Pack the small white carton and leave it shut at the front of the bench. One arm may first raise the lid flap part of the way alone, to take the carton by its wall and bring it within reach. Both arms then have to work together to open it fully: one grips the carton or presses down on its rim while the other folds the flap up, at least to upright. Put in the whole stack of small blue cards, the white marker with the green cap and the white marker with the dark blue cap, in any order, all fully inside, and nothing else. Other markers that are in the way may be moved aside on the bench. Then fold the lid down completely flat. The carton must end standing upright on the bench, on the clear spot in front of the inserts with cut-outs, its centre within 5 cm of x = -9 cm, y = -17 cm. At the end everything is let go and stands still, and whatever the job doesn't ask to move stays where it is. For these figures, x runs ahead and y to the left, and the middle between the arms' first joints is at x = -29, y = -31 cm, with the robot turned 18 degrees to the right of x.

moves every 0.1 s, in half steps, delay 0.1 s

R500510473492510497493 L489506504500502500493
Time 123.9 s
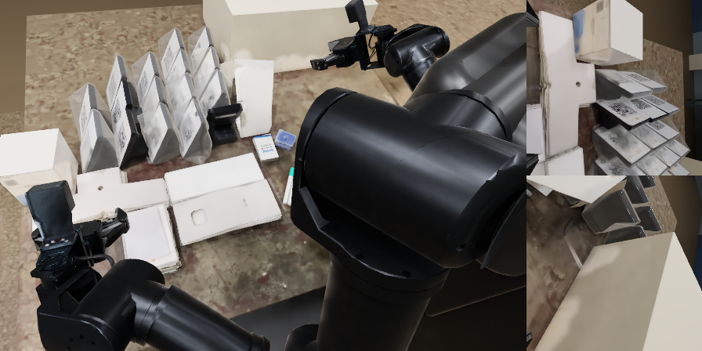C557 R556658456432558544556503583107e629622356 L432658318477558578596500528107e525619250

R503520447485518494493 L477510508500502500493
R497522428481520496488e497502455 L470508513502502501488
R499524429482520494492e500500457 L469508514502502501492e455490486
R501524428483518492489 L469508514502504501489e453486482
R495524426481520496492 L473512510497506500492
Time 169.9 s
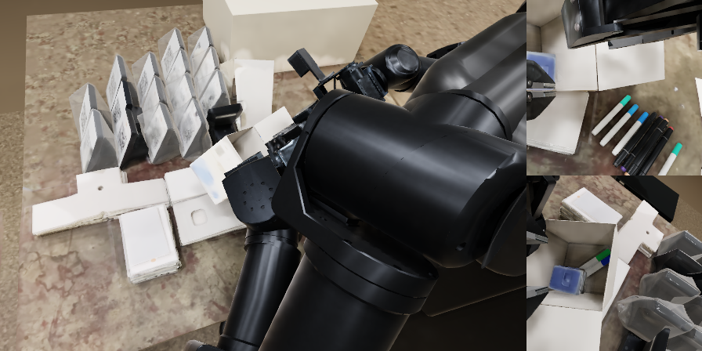C557 R525647362436576491538542582037e638606393 L518661348521582553556535424002e504605235

R577496508510472513484 L490504420493514480498
R578494506510472513488 L493506417492514477498
R578498503510472513484 L491506416494512478498
R577500501510472513489 L491508416493512480498
R570508490509470512489 L494510415491514478498
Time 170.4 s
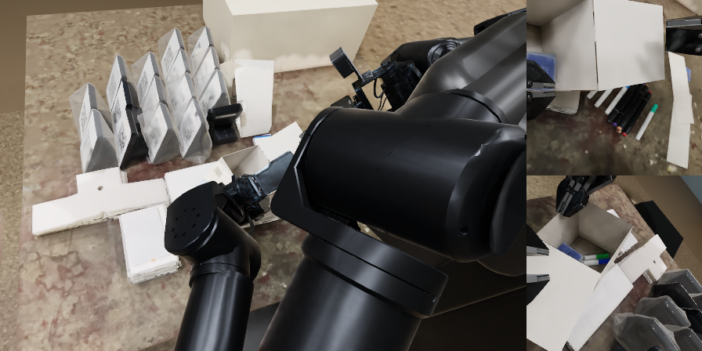C557 R542645363428567480509537592014e657589399 L517660330545576547551522417002e495590224

R563516483509468512494 L494510415492514477498
R553524473509468514489 L494508415492512477498
R545530467508468513493 L495508414491512476498
R535540457506468512500 L497508415491514476498
R525542454509470514500 L495508416492514477498
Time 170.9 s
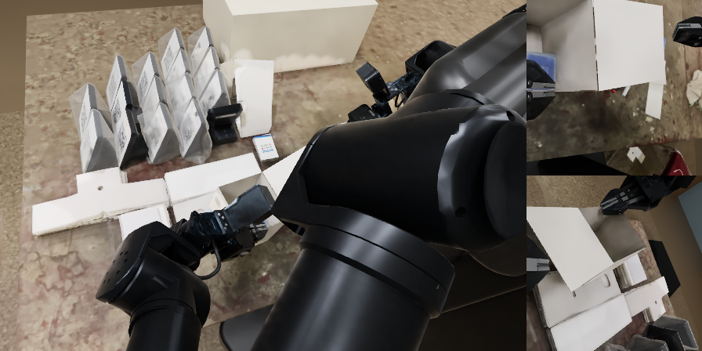C557 R552650357427558464475527593000e664580399 L516660312566565537543509410002e489579221

R518546446506470515500e503538470 L497518420493512480498
R512548441506470515500e497546468 L498528423492510481498
R508550443506472515500 L501548443494506488498
R508546443505472514500 L495562466e528550509
R504528468502484507500 L499540484
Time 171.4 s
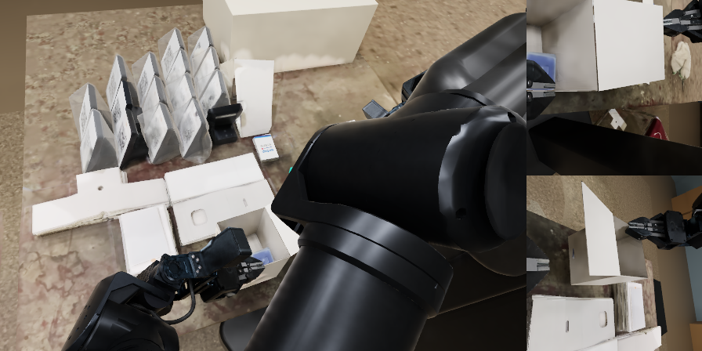C557 R555661343432551448447514584000e663588393 L516669296576558529536500407002e489580221

R502524471504486508500 L498524496
R501526468507480510500 L498522499
R504530465504482508500 L501524496
R500516483502490507500 L501514498
R501514486502492504500 L501506498
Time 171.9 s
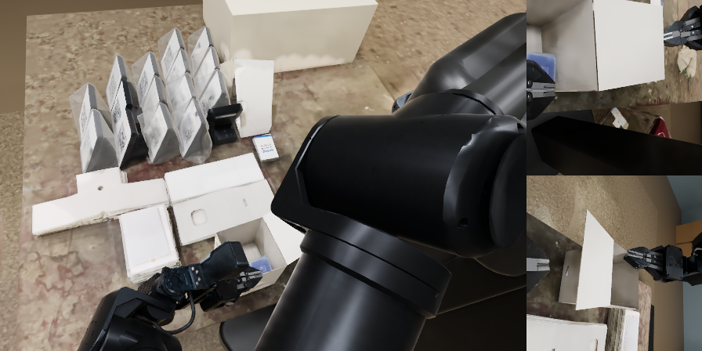C557 R556667336435549441436506576000e660594390 L516674295576558530536501407002e493586223

R502514484502490504500
R500514483502490504500
R502512487502492504500
R501510488502494504500
R503510490503494502500
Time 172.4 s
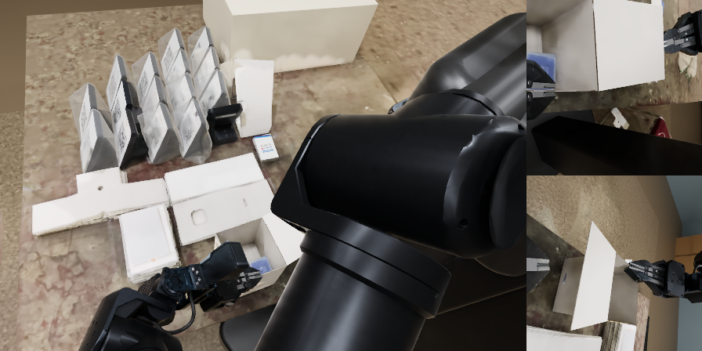C557 R556670333438548438430502571000e659597389 L516674295576558530536500407002e493586223

R502508491500494503500
R500508490500494503500
R502510491
R502502494
R501502498
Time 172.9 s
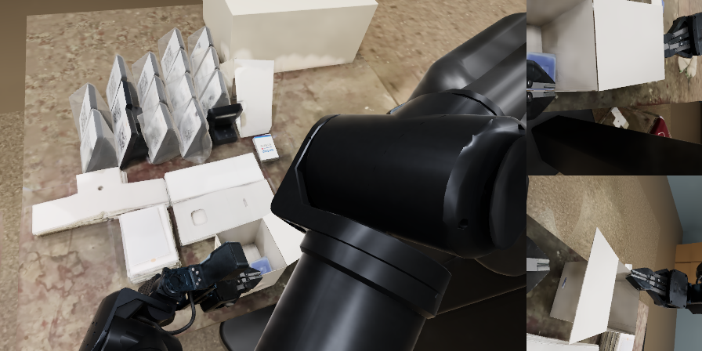C557 R556672331439547436427500569000e657599388 L516674295576558530536500407002e493586223

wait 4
R478500489
R456500479
R445472476
R451448478
R465450483
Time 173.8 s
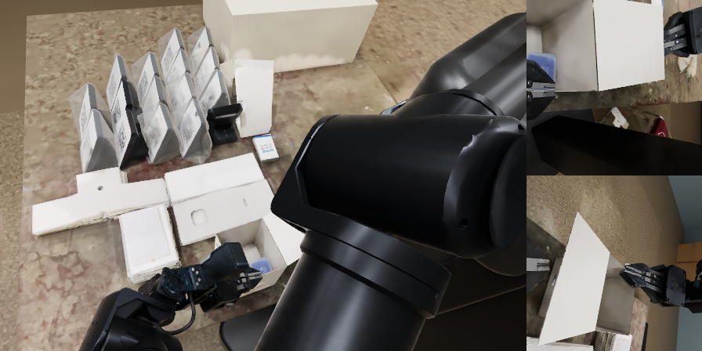C557 R548668326440548436427501569000e654603387 L516674295576558530536500407002e493586223

R470448487
R470442487
R465436486
R459444481 L500498500500500500516
R450448477 L500498500500500500516
